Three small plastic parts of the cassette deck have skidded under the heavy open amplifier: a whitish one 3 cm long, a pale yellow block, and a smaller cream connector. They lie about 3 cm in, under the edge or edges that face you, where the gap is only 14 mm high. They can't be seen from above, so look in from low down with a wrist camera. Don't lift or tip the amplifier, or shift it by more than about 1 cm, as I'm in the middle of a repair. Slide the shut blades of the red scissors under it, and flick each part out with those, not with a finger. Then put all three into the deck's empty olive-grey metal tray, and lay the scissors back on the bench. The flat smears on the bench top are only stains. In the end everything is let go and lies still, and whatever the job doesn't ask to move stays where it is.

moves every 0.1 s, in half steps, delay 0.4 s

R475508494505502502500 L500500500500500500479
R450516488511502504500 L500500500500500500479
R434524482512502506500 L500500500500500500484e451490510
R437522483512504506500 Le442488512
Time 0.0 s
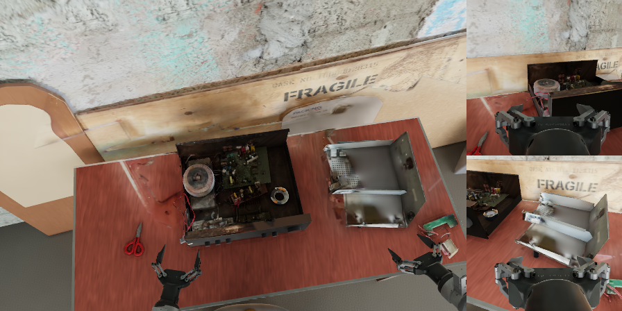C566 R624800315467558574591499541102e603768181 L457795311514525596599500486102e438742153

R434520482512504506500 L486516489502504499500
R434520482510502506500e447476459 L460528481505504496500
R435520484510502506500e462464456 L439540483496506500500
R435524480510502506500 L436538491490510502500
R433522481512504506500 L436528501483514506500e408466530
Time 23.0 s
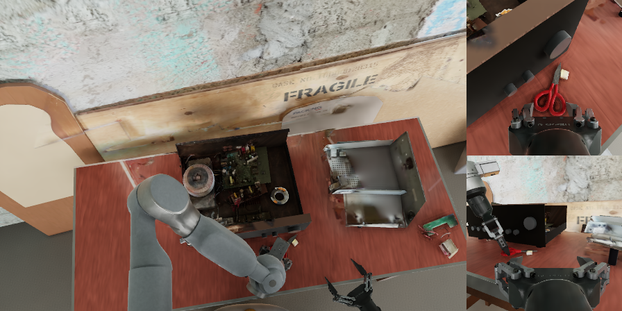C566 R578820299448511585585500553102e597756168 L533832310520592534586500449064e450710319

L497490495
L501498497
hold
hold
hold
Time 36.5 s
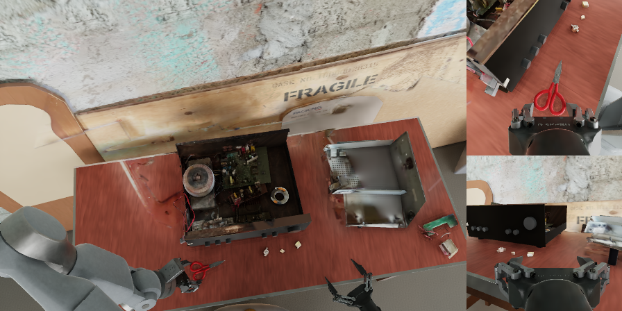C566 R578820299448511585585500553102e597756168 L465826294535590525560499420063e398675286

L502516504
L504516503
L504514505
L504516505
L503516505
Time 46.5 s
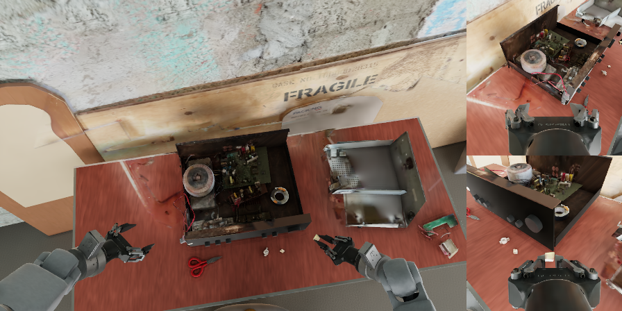C566 R565814321445567549567502574018e627759196 L433778314543577546573500431080e409637239

R563450559496494491490
R554464558496498491490e548424573
R540478556494502492490e542416571
R542486562495506489490
R534496563493512490490
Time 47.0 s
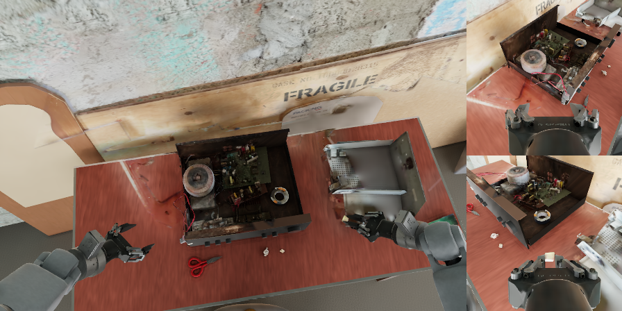C566 R584798333443572539557501582018e644745215 L433778314543577546573500431080e409637239

R532502567494516492490e518432567
R527508567495518494490e504486556
R530514568496522491490
R515514570498524496490
R513516569499526498490
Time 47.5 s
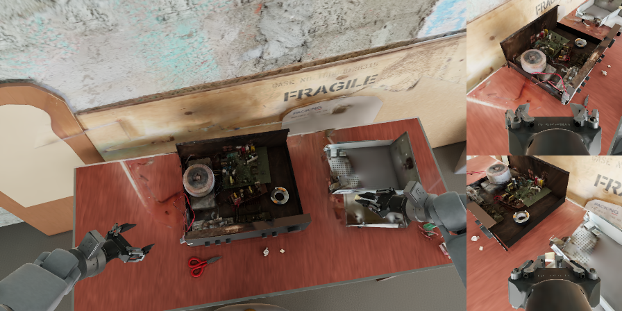C566 R593793348450577538562501578018e652729231 L433778314543577546573500431080e409637239

R525524563497528495490
R531526565497530495490
R529530566498532496490
R526530565498530496490
R519532559499530498490
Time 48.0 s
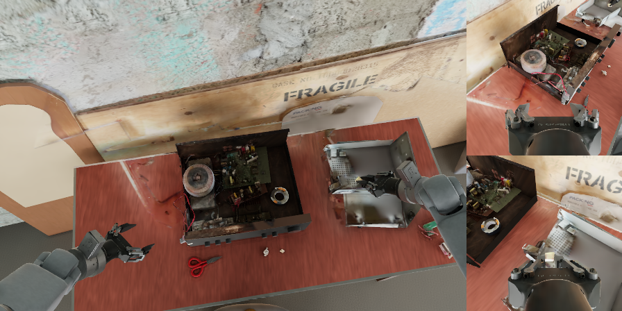C566 R598798365461580545577501564018e652726245 L433778314543577546573500431080e409637239

R518528558499528498490
R509520533500516500490
R508522525500512500490
R509528524500512500490
R503530521500510500490
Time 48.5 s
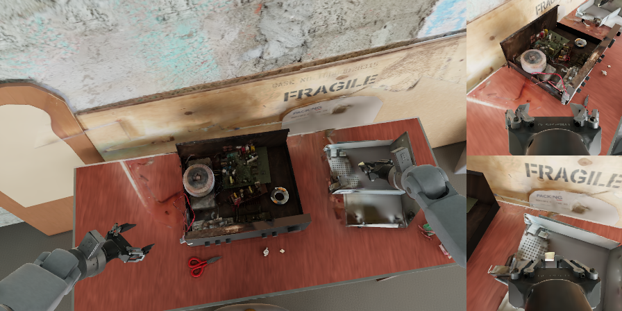C566 R605805381477582553592500540018e651722257 L433778314543577546573500431080e409637239

R502516513500506500490e496490520
R500516504e498484514
R502516504
R503518501
R500516500
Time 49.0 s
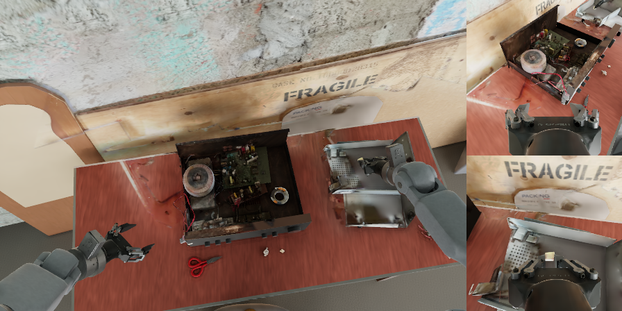C566 R606811387483582555596500530018e649725262 L433778314543577546573500431080e409637239

R500514500
R497514499e498490510
R498512501e499486512
R501510502
R501508502
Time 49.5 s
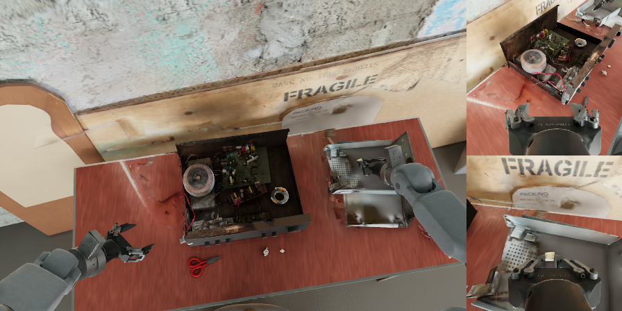C566 R607814387484582555596499529018e649723264 L433778314543577546573500431080e409637239

R499504503
hold
hold
hold
hold
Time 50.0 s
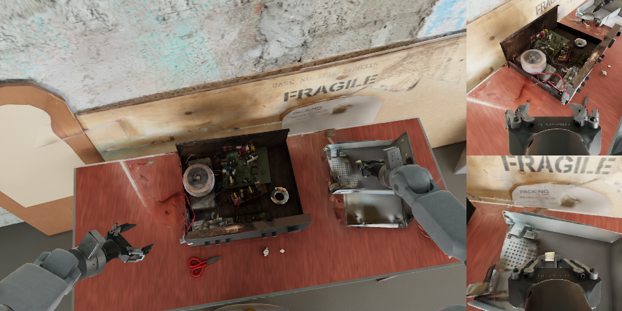C566 R607817387484582555596499529018e648722266 L433778314543577546573500431080e409637239

R500502500500500500517
R499500498500500500517
R499500498500500500514
hold
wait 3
R498468487501498502500
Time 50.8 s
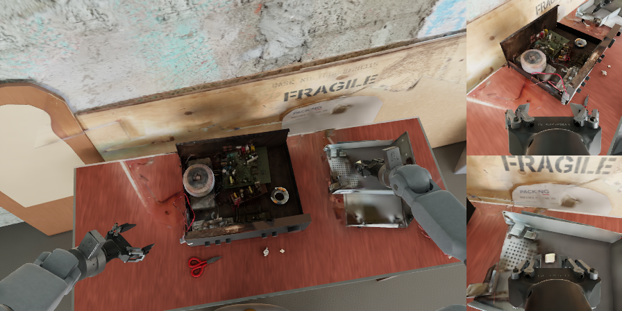C566 R607817387484582555596499529033e648722265 L433778314543577546573500431080e409637239

R497436475503496501500
R481426460511490504500
R464438446516482506500
R461460437513480505500
R463470440512482506500
R461478441509482505500
R465482439506482504500
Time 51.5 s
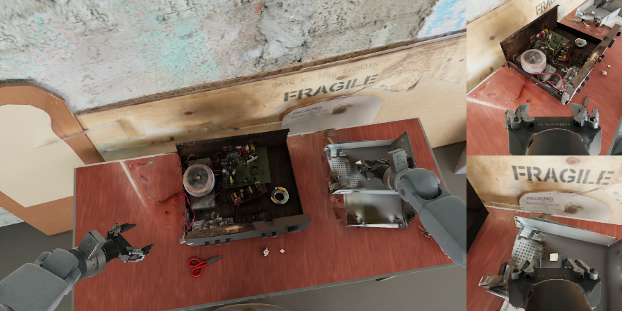C566 R604806381479579558594499534033e651718258 L433778314543577546573500431080e409637239

R463488440504480503500
R465492439503480501500
R465498439500480500500
R462500438500480500500
R463504440500482500500
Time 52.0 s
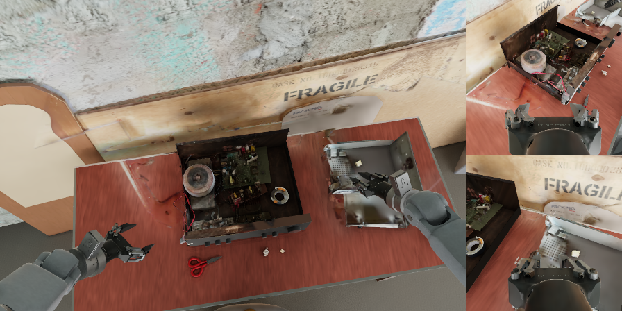C566 R595799367466572560587499549033e654713243 L433778314543577546573500431080e409637239

R462510438497482499500
R460514439496482497500
R461516441496480497500
R459518442496480497500
R463520445496482495500
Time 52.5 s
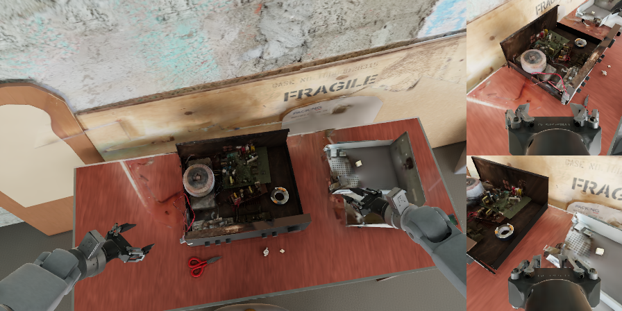C566 R585799352457572554577499563033e655710236 L433778314543577546573500431080e409637239

R458524445494484496500
R459526446494484496500
R457528447495484494500
R454528449495484494500
R452528450496484495500
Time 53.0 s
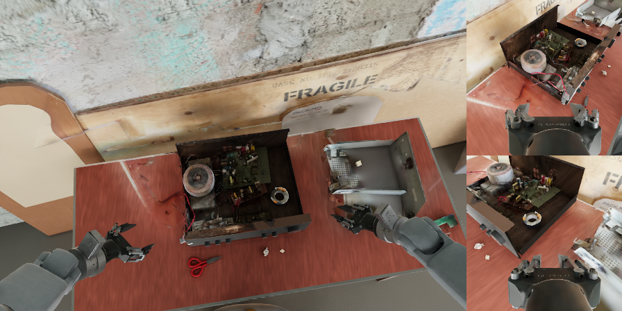C566 R576804338451575544566499575033e655709234 L433778314543577546573500431080e409637239

R453528452496484495500
R453530452496484495500
R449530453496486495500
R448530456496488497500
R446528457498486496500
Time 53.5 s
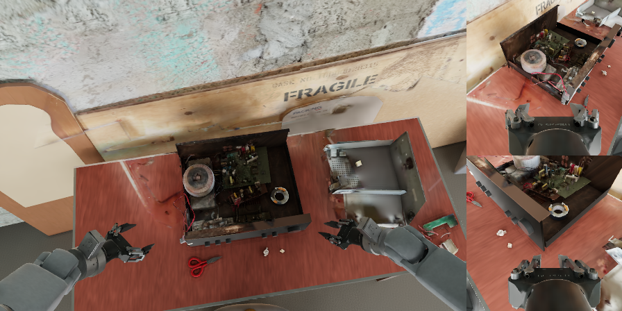C566 R565811325449579535555499583033e655711236 L433778314543577546573500431080e409637239

R451526461498488496500
R453520467497490499500
R464518475500492500500e496526515
R480510485e497520504
R482508486
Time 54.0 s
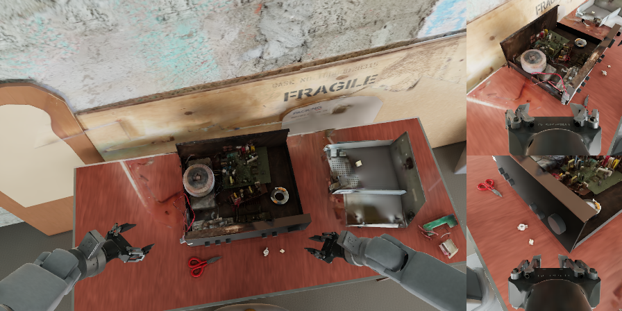C566 R553818315449582527546499589033e654714243 L433778314543577546573500431080e409637239

R482506491500498500500
R480508490
R485508492500496500500
R487506491
R489504492
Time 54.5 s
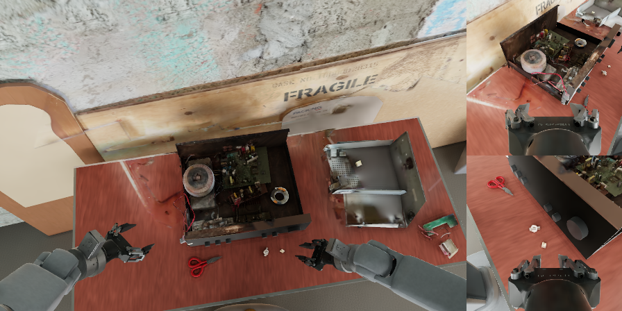C566 R547821310448582525542499591033e654719246 L433778314543577546573500431080e409637239

R490504494
R490504494499498498500
R488504493
R491502495
R496502495
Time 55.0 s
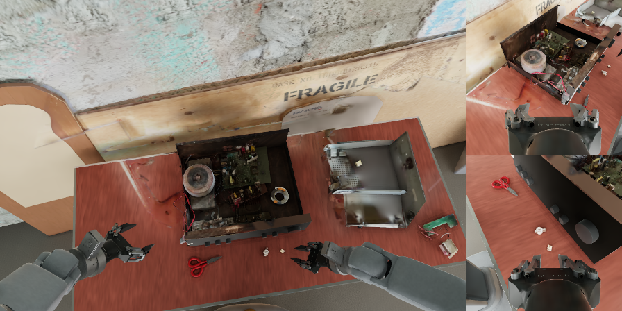C566 R543823308448582524541499591033e653720248 L433778314543577546573500431080e409637239

hold
hold
hold
R488516508
R481528516
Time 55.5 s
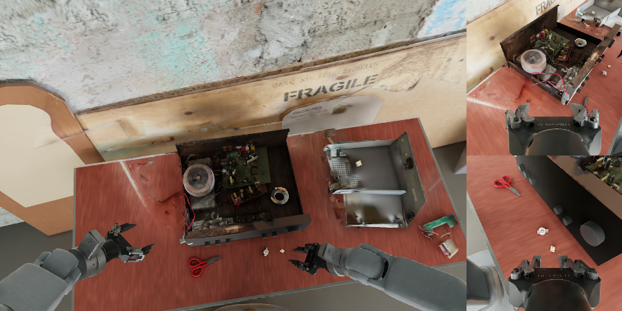C566 R542823307448582523540499592033e652722250 L433778314543577546573500431080e409637239

R483532515
R489526514
R490522511
R492518511
R494514507
R496512506
R495510504
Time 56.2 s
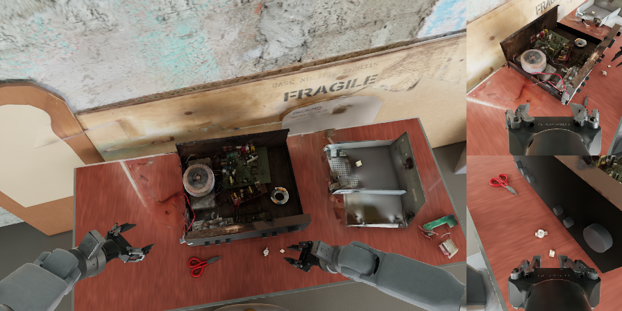C566 R538829310448582523540499592033e651727255 L433778314543577546573500431080e409637239

R495510504
R497510504
R498512505e495498518
R500508504e498494514
R501502506
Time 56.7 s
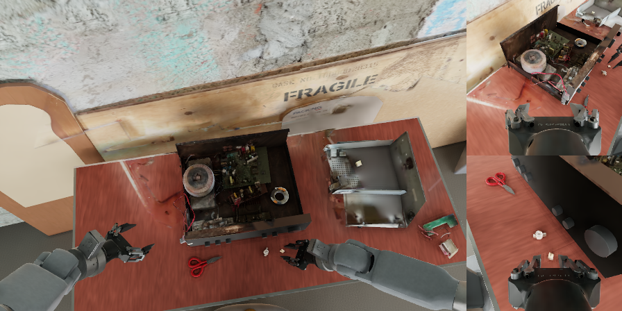C566 R536831312448582523540499592033e649730258 L433778314543577546573500431080e409637239

R500500504
hold
hold
hold
hold
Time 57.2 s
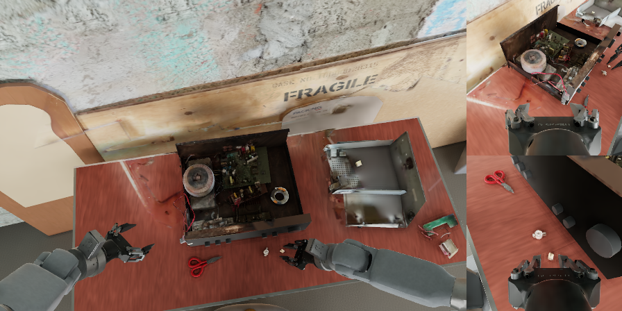C566 R536833312448582523540499592033e649730261 L433778314543577546573500431080e409637239

R500500500500498500468
R500500500500498500468
R500500500500500500479
R500500500500500500492
R499500498500500500492
R499500498500500500492
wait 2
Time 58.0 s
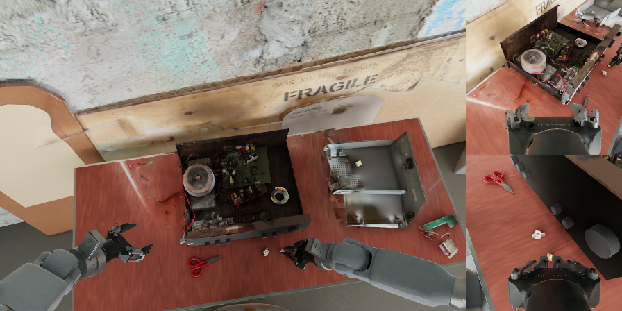C566 R536833312448582523539499592010e649729260 L433778314543577546573500431080e409637239

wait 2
R516470488
R533442476
R562428495498498496492
R579428513495498494492
R588428547499500494492
R584430555501498497492
R575442564
R562452566
R549462561
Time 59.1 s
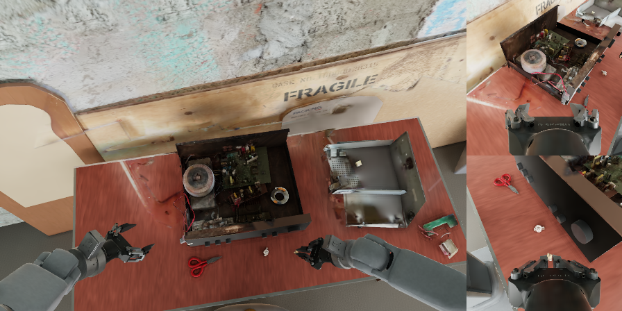C566 R547819310449584519537502593010e653719249 L433778314543577546573500431080e409637239

R547466562
R545470563
R542470564501502502492
R540474565
R541478567502506499492
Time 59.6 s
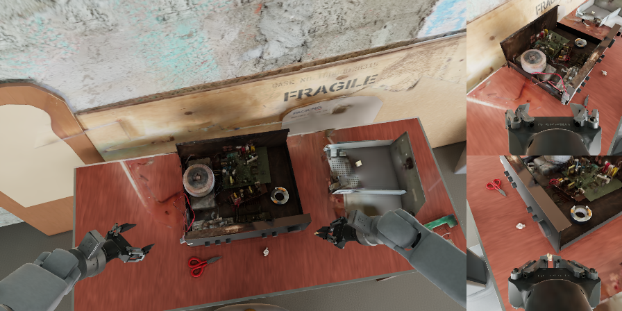C566 R562807323449584518536502593010e654714244 L433778314543577546573500431080e409637239

R539480568502508499492
R538482566499508498492
R541488567501510497492
R541490567501510497492
R545494563498512496492
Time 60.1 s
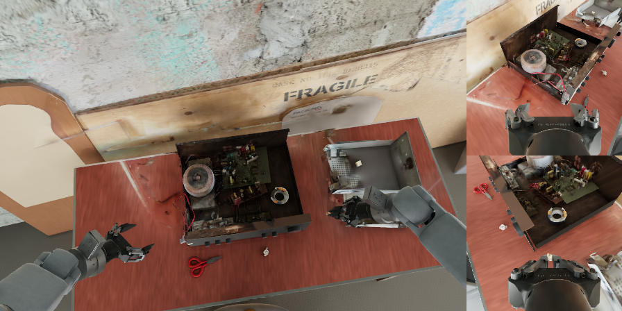C566 R571801337449584519538502592010e654715248 L433778314543577546573500431080e409637239

R544494565499514494492
R547500562499516494492e491516528
R546502560497518495492e491516528
R549510557494522492492
R550512554496522491492
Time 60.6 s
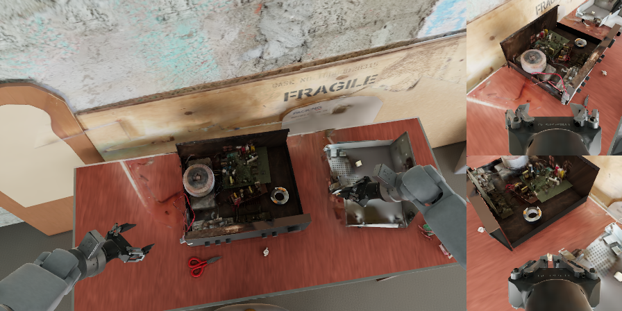C566 R581799353453586522546502589010e652716255 L433778314543577546573500431080e409637239

R552514553496524491492
R556518549493526490492
R563520545490526485492
R566520542490528483492
R571524537488530484492
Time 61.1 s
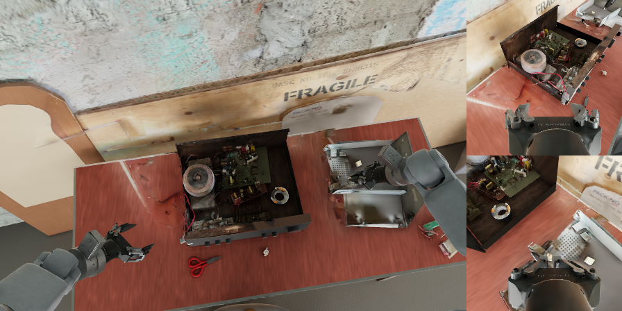C566 R592801367463589526561502580010e649717263 L433778314543577546573500431080e409637239

R568524532489528485492
R550516521492518488492
R533518513496512491492e475474532
R526526512496510495492
R525528510496510495492
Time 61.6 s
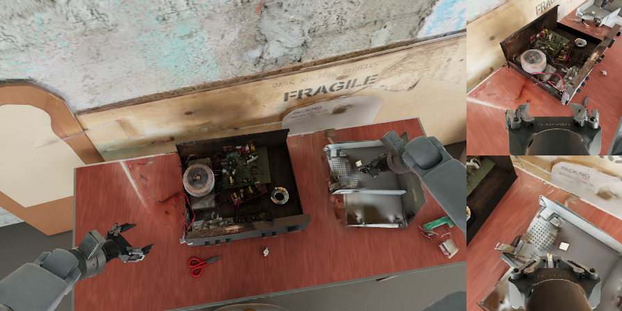C566 R605807376479594525578502562010e643700277 L433778314543577546573500431080e409637239

R516516506496506497492
R507514501e483480519
R503514501e479476521
R509516500
R505512502
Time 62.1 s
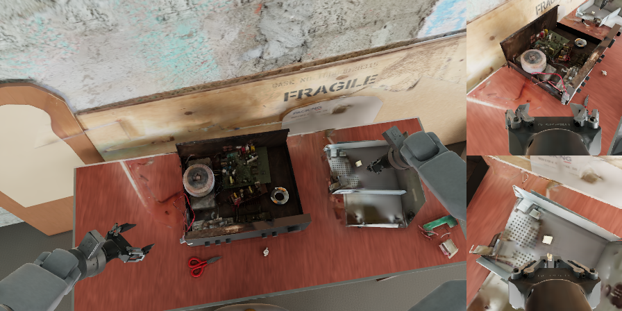C566 R612813379486597522584500554010e638695285 L433778314543577546573500431080e409637239

R504512503
R503512501e480478518
R503510501e474474521
R510508502
R506504504
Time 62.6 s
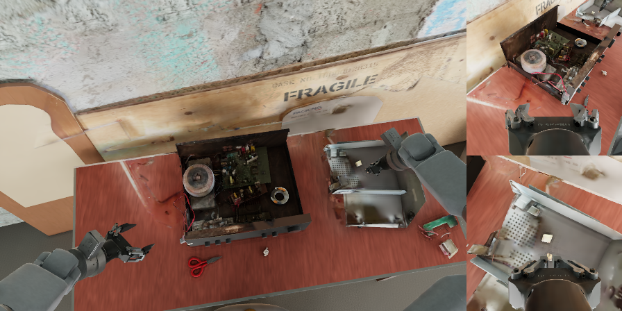C566 R613817379487597522584500554010e635693289 L433778314543577546573500431080e409637239

R504502503
Re490488507
Re490488507
R503498501
hold
